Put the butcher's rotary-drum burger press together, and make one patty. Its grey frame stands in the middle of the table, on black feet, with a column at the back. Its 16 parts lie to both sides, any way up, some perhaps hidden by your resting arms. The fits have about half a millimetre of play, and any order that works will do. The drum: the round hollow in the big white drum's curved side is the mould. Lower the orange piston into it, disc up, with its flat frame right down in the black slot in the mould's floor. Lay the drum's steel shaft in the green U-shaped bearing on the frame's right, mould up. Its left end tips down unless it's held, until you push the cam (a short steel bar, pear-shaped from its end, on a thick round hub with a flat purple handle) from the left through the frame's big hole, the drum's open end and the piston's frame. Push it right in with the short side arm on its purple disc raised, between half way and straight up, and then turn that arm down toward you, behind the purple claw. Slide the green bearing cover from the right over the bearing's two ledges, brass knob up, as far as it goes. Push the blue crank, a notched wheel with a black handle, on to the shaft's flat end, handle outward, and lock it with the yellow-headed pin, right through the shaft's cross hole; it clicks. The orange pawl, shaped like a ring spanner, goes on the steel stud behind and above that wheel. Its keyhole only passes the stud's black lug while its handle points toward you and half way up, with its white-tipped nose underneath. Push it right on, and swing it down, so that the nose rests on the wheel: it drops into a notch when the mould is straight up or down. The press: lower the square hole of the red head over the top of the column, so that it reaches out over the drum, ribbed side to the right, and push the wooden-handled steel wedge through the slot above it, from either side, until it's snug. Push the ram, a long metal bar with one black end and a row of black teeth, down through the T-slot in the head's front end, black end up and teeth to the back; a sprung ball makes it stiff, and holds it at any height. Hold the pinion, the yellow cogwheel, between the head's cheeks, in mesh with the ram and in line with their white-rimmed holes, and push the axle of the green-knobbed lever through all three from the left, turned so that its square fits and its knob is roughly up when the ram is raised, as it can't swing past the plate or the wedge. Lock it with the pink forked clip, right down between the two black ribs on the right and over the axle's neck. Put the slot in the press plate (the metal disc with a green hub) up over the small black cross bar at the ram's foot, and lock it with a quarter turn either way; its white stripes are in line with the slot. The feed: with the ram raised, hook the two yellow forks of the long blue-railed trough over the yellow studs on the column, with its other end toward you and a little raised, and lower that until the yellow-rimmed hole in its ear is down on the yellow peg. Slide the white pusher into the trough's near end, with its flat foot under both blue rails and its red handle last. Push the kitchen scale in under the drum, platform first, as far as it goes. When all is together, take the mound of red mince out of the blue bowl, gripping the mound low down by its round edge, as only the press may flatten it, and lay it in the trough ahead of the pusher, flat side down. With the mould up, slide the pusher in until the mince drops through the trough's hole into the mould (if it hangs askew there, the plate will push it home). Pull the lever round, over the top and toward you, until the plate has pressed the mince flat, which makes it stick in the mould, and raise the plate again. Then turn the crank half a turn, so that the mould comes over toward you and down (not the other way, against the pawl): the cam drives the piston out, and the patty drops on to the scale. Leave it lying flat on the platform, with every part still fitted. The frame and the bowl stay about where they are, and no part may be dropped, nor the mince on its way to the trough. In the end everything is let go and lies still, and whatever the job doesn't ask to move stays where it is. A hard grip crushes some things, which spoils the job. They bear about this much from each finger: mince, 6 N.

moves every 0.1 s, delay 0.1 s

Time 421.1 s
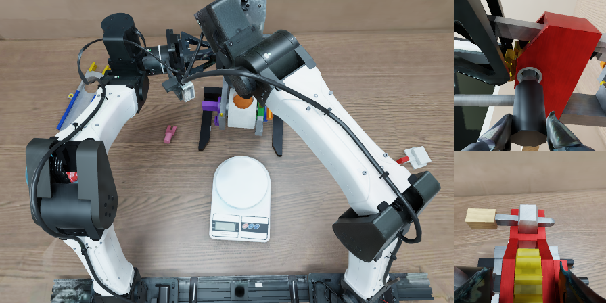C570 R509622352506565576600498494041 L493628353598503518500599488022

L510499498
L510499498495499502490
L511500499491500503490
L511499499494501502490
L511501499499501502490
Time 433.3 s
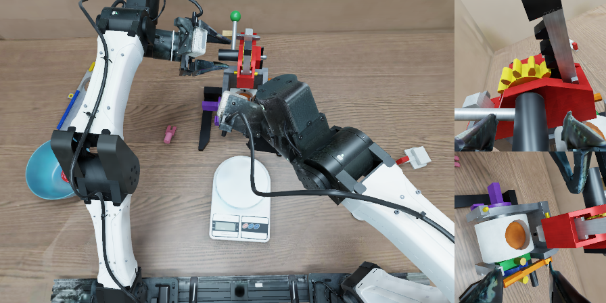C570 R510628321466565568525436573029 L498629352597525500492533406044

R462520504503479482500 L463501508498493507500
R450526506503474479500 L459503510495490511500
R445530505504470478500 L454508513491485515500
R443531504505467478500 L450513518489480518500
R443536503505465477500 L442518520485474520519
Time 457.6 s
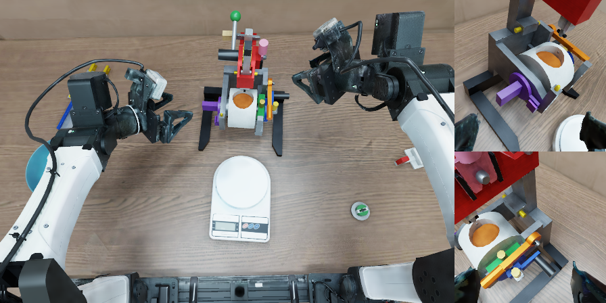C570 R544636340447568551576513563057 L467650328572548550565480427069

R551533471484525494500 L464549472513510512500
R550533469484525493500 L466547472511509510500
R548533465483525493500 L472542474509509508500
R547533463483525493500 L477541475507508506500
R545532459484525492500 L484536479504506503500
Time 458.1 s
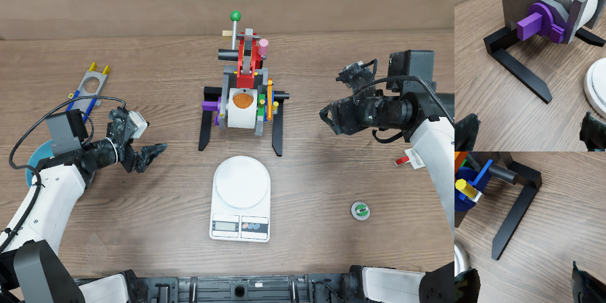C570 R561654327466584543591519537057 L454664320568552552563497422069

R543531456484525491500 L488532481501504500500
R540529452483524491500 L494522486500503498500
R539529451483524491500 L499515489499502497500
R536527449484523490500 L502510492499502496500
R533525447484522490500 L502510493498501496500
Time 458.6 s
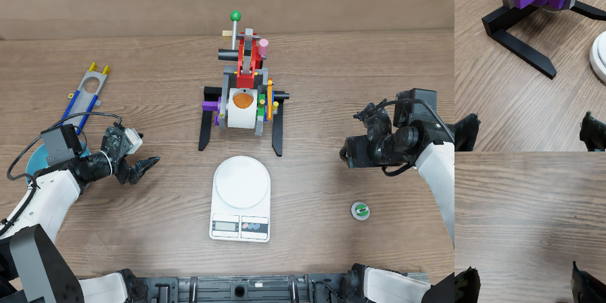C570 R575671307484596523599515505057 L450669316567553552561501421069

R528520449485520490500 L502509493498501496500
R524517453487518491500 L502509493498501496500
R519513460489515492500 L501507495498501497500
R516510464491513493500 L501504497
R512506473494511494500 L501502499
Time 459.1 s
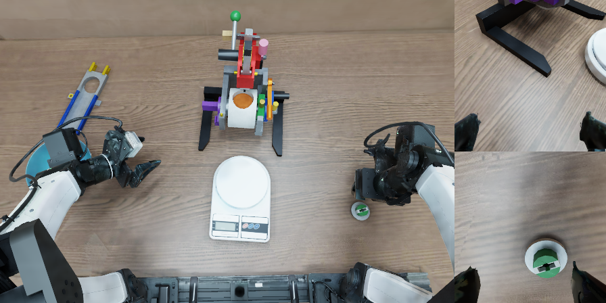C570 R583681287496600503598505483057 L451671315569551551560498420069

R509503478495509495500
R507498488498506496500
R506496494500505497500
R505495498502504497500
R504494498502503497500
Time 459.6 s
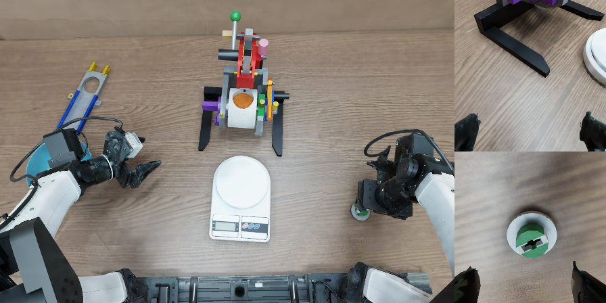C570 R584683283498600498598502479057 L451672315570551551560498420069

R503494498502503497500
R503494499502503498500
R503496499501502498500
R502498499
hold
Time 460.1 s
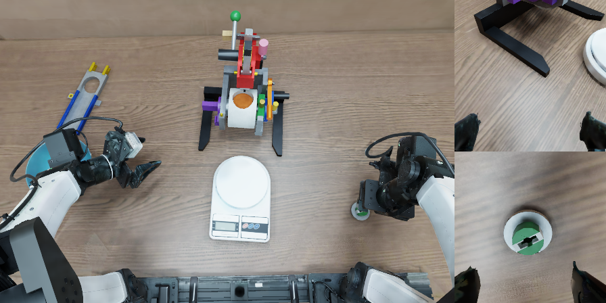C570 R585682282500600500597500477057 L451672315570551551560498420069

hold
hold
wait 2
R499507500500501501500
R499514499
R499521498
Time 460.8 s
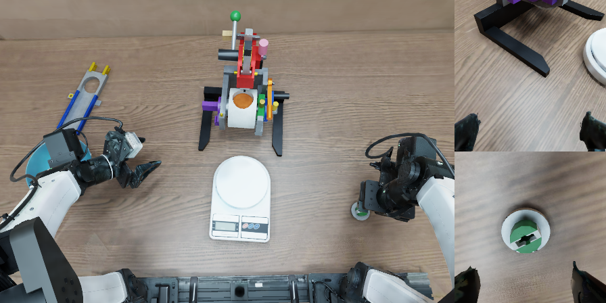C570 R585683282500600500597500476057 L451672315570551551560498420069

R499523499498501501500
R498518499497500501500
R498517499497500501500
R499515500
R499516499
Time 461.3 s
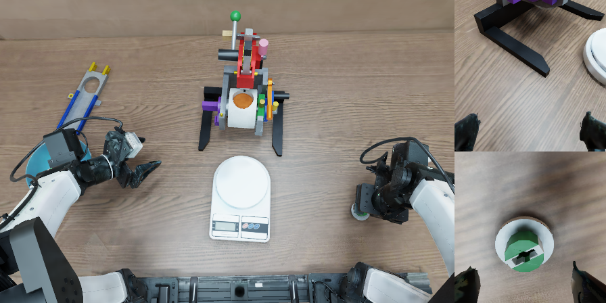C570 R585689282500600500597500475057 L451672315570551551560498420069

R498515499
R498511499
R499510500
R499511501
R499513501499499501500
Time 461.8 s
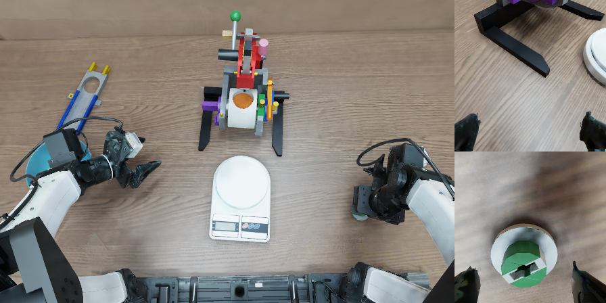C570 R585693282500600500597500475057 L451672315570551551560498420069

R498511499
R498508499
R498506499
R498506500
R498506500
R498506500
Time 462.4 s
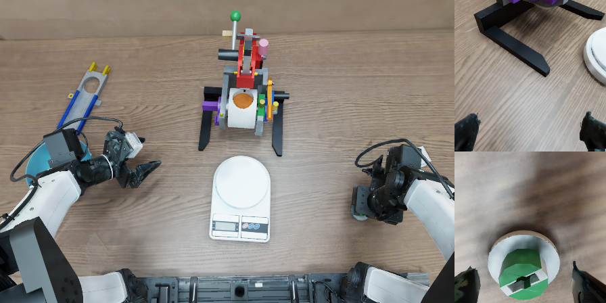C570 R585694282500600500597500475057 L451672315569551551560498420069

R498504499
R499502500
hold
hold
hold
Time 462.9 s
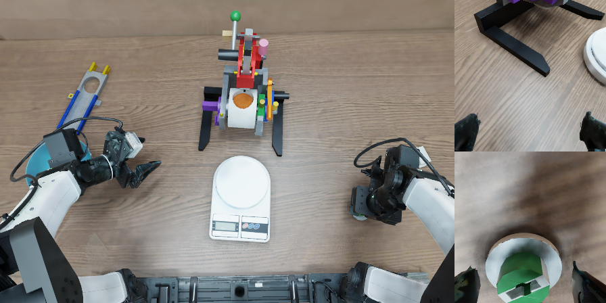C570 R585695282500600499597500475057 L451672315569551551560498420069

hold
R499500501501500500460
R500500501501500500460
R500500500500500500463
R500500499500500500473
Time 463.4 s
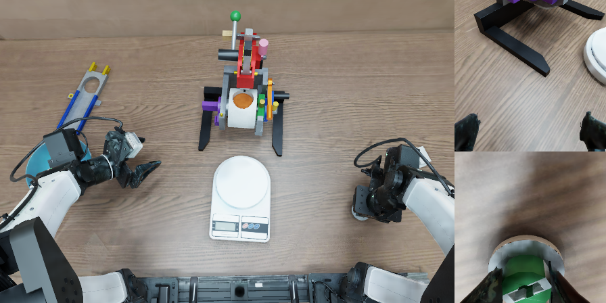C570 R585695282500600499597500475028 L451672315569551551560498420069

R500500499500500500473
R499500499500500500473
R500490501
R502480502501500499490
R502470502501500499490
R504460510505500498490
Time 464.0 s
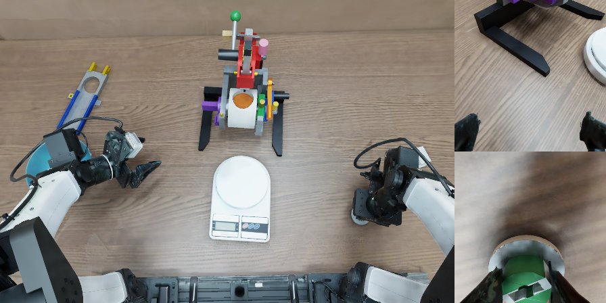C570 R584693279498600494597500475028 L451672315569551551560498420069

R505467514506500498490
R505479513506500498490
R504488511505500498490
R503489509504500498490
R503489509504500498490
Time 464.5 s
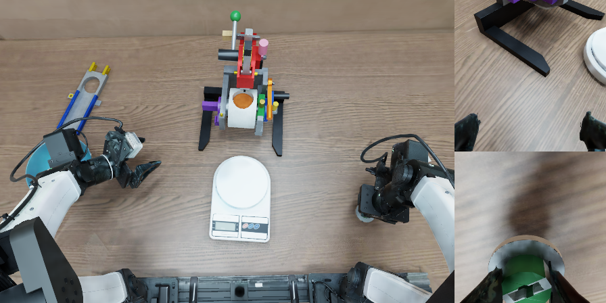C570 R585687280499600496597500475028 L451672315569551551560498420069

R503489508504500498490
R503491508504500498490
R502494505
R502497502
hold
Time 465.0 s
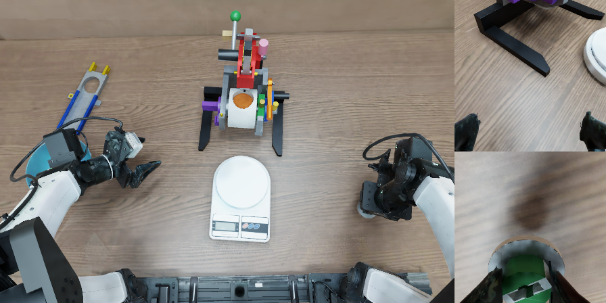C570 R585685282500600499597500475028 L451672315569551551560498420069

hold
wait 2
R495498505500491500490
R490496510500483500490
R483494516500473500490
R478494517499467501490
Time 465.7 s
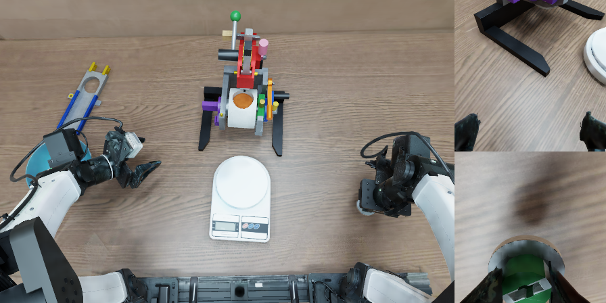C570 R583682285501600501599499487028 L451672315569551551560498420069

R472495519498462501490
R468495520497459501490
R463495520497457500490
R461495520497456500490
R459496518497455500490
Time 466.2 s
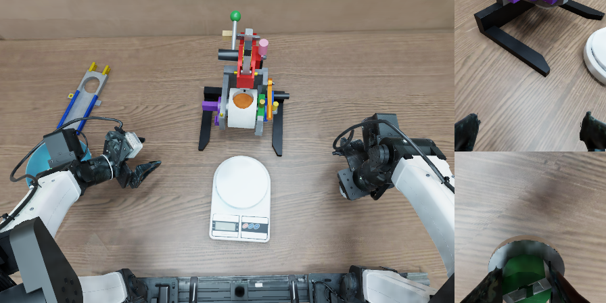C570 R569677295501600502592499538028 L451672315569551551560498420069

R458497518497455500490
R455498515497455500490
R453499514497455500490
R451500510496456500490
R449501508496456500490
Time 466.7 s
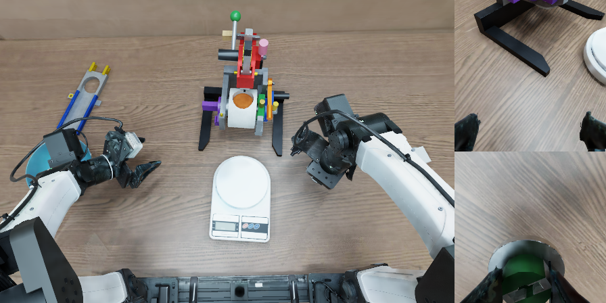C570 R548673303500600503552498585028 L451672315569551551560498420069

R450503505496459500490
R451505503497461500490
R455507500497464499490
R458508498496466499490
R459509496496467499490
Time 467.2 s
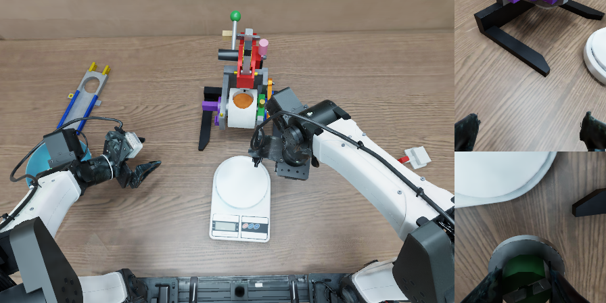C570 R530672305500600503511497599028 L451672315569551551560498420069

R458510495496467499490
R456511493496466499490
R454513491496465499490
R451516488496464498490
R449519484496464498490
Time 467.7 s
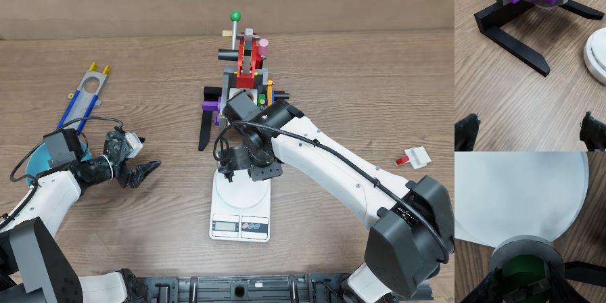C570 R512672303499600503469497595028 L451672315569551551560498420069

R453522483496468498490
R459524483496471498490
R469525486496478499490
R476526488496483499490
R485525492496490499490
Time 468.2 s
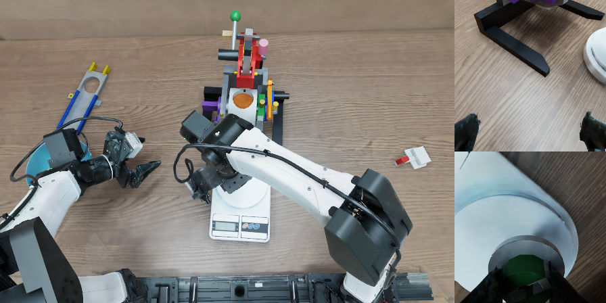C570 R497677298501600502439499579028 L451672315569551551560498420069

R491524494496494499490
R494524495496496499490
R496525494496496499490
R498527493496497499490
R500528491495497498490
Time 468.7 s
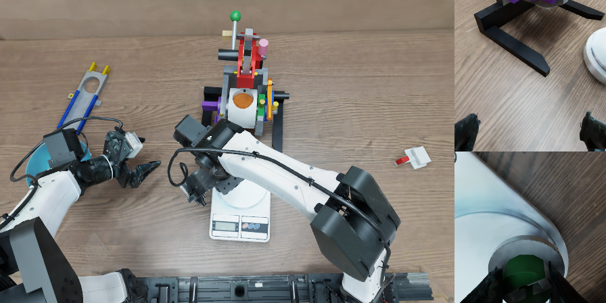C570 R493680300498600504437495577028 L451672315569551551560498420069

R503527488494497497490
R505526487494497496490
R505524487494497496490
R505523488494497496490
R504522488494497496490
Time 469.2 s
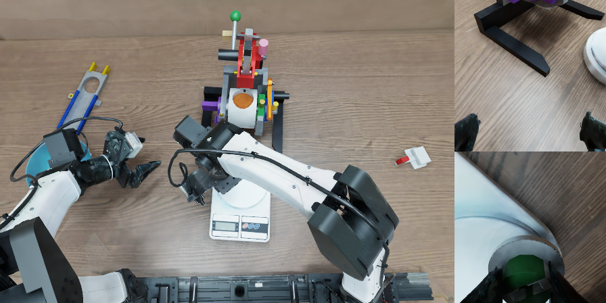C570 R493681300498600504437495577028 L451672315569551551560498420069

R504522488494498496490
R504519489495498497490
R502510493496499499490
R500503497
hold
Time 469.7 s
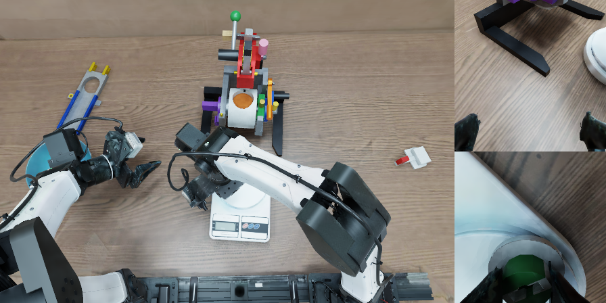C570 R494687297501600499435501576028 L451672315569551551560498420069

hold
hold
hold
R500500501500500500523
R500500501500500500523
R500500501500500500519
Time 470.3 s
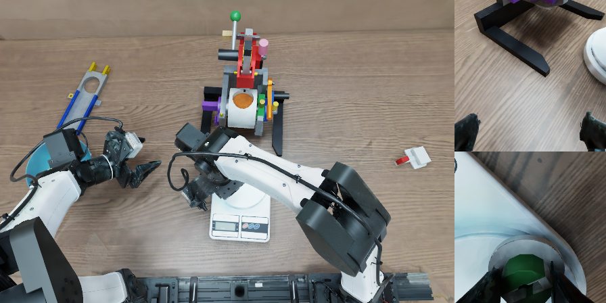C570 R494687297501600499435501576049 L451672315569551551560498420069

hold
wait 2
R500490501 L515505494501506497500
R499481501 L530510489502511494500
R497472499498502503500 L544517481503517491500
R494466499498503507500 L551519475504520489500
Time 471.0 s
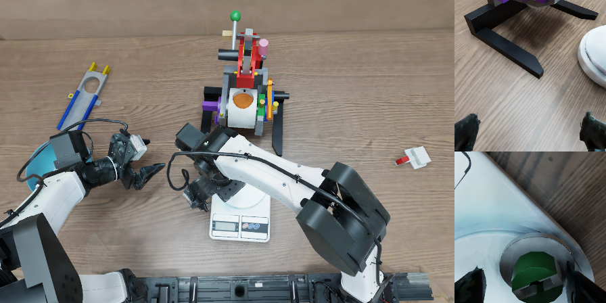C570 R495685296503600496435505576050 L457675313575548545553497416069

R500462490493507512500 L551518469505521489500
R506456483490510517500 L551516465505521489500
R517453483486515522510 L544512465504519490500
R527458482483517523510 L538509466503517490500
R532468489481518525505 L528506472503513492500
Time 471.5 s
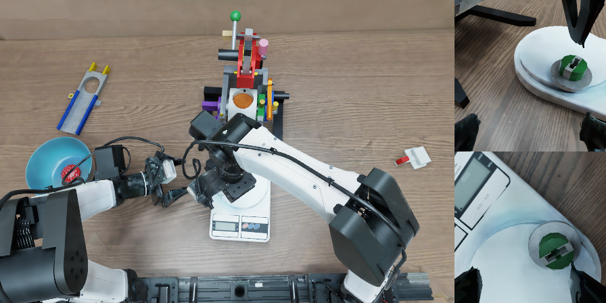C570 R501674292485597482444507582059 L476684301589538526529496405069

R532473495481517526500 L522504476502510494500
R533474509484518530500 L513501485501507495500
R534472520487519532500 L507499492501504497500
R535469529492520534500 L504498496501502497500
R534466534496521535500 L504497497501502498500
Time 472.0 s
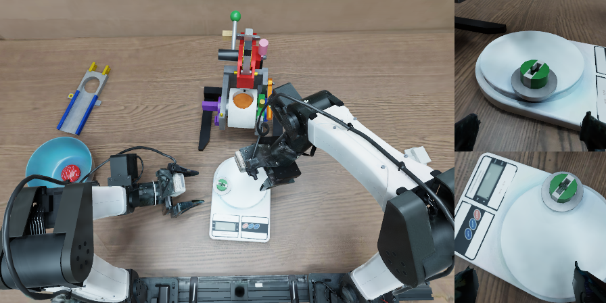C570 R520668300448581473470513595059 L480685296592534520522497403069

R534465536500522535500 L504498496
R535465538501523535500 L503498496
R537467537503523533500 L502498497
R539468538504523531500 L502499498
R537468534507521528500 L501500498
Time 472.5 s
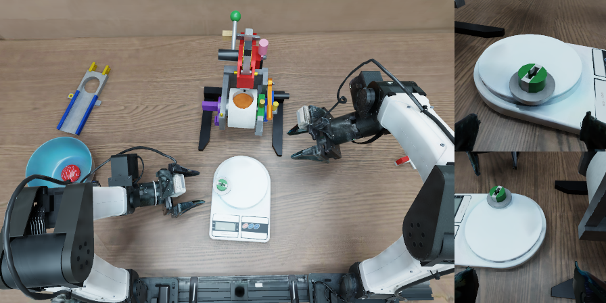C570 R539659316415553498502506600059 L481685295593532519521497402069

R536468532509519525500
R531470527509516521500
R528473523508514518500
R522477517506510514500
R518481513504508511500
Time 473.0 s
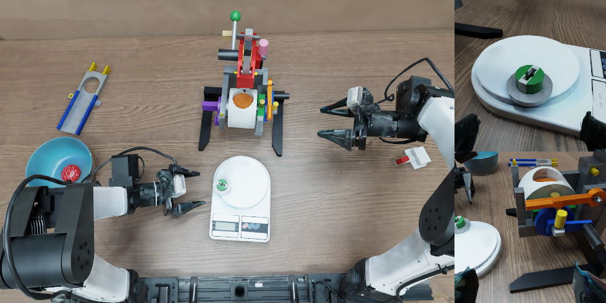C570 R553652326408531523524501597059 L481685295593532518520497402069

R511486510503505507500
R505488506503503504500
R502489505502502503500
R502491504
R502491503
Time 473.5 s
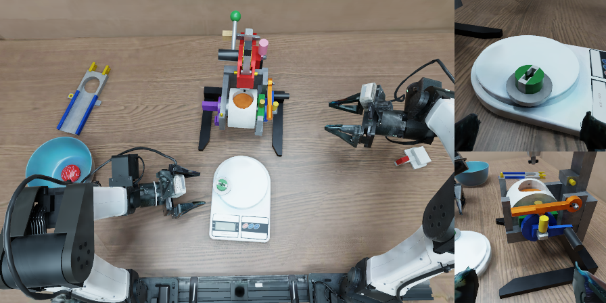C570 R555651328407527526527500596059 L481685295593532518520497402069

R502491502
R502492502
R501493502
R501494502
R500495501
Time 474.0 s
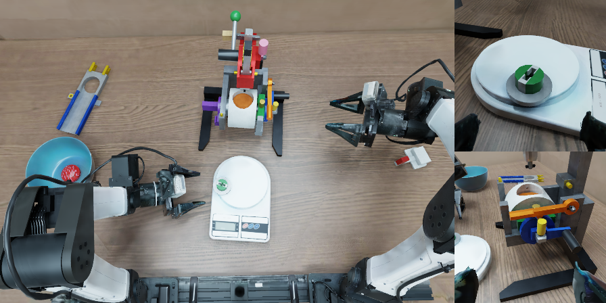C570 R556649328407525527529502596059 L481685295593532518520497402069

R500496500
R500497499
R500497499
R500497499
R500497499
R500498499
hold
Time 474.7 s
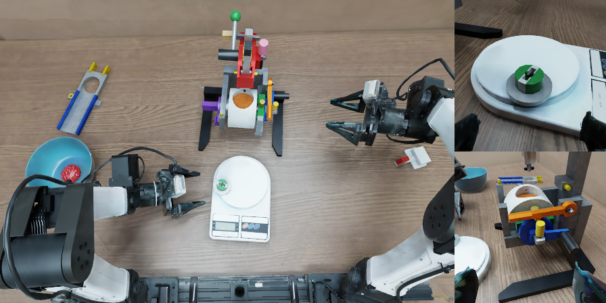C570 R556649328407525528529501596059 L481685295593532518520497402069

hold
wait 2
L507504500495498500500
L513508500491496500500
L518509500491497500500
L518509501491497500500
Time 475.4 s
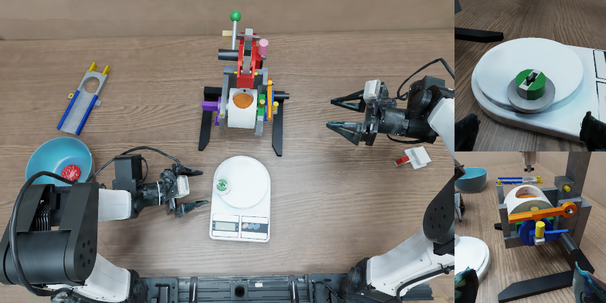C570 R556648328407525528529501596059 L485686295593531519520500402069

L515507503493497501500
L513507503493496501500
L511507504494496501500
L510508503494497501500
L507506503495497501500
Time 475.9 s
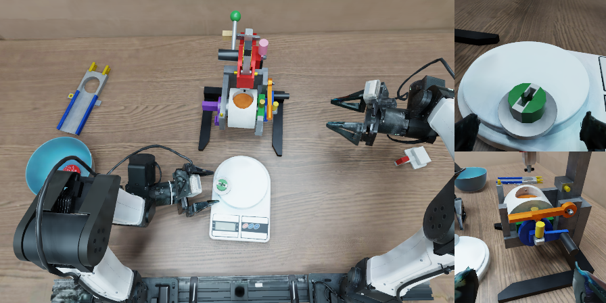C570 R556648328407525528529500596059 L491688296593532519520498402069

L506504504497497501500
L507503504498498501500
L507504503
L508503504500499501500
L508501505502499500500
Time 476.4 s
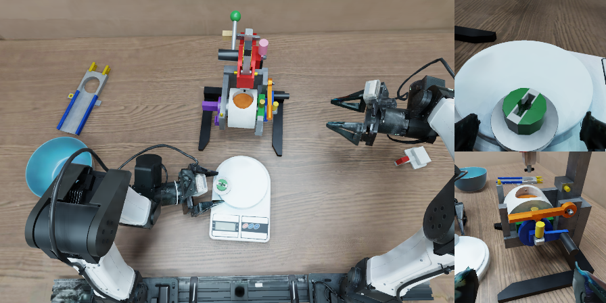C570 R556648328407525528529500596059 L494689297593532519520498402069

L507501504
L503502503
L501501503
L501501503
L501501503
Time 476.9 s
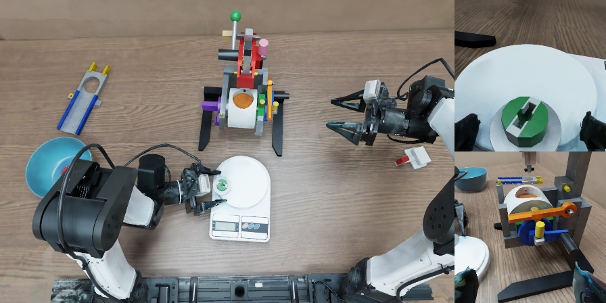C570 R556648328407525528529500596059 L495689297593531519520499402069

L501501502
L501501502
L500501502
hold
hold
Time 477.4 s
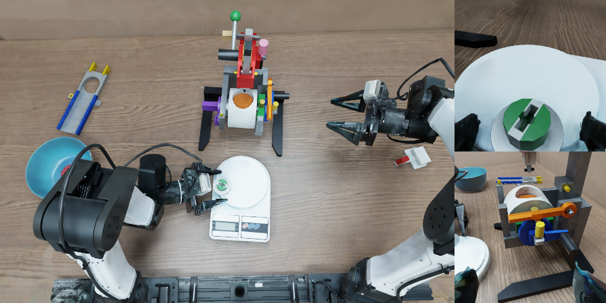C570 R556648328407525528529500596059 L495689297593531519521498402069

hold
hold
L500501501500499501460
L500501501500499501460
L500501500499500501460
L500501499499500500460
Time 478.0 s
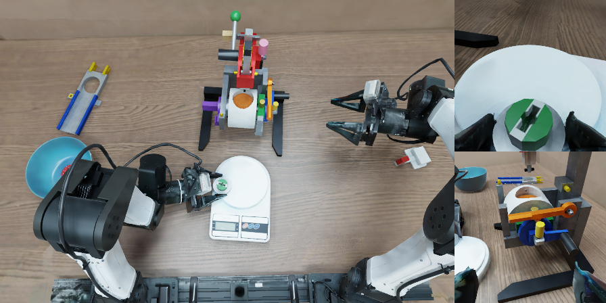C570 R556648328407525528529500596059 L495689298593531520521499402047

L500500500500500500460
L500501499499500500460
L500489500501501500490
L500478501502501499490
L500468501503501499490
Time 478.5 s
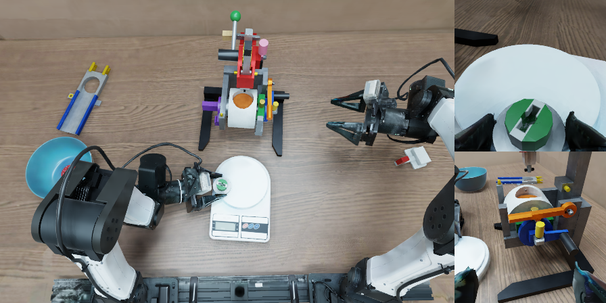C570 R556648328407525528529500596059 L495688297592534519522494403047

L500461503505501498490
L501465505508502497490
L502474507509502496490
L501482507508502497490
L501484506507502497490
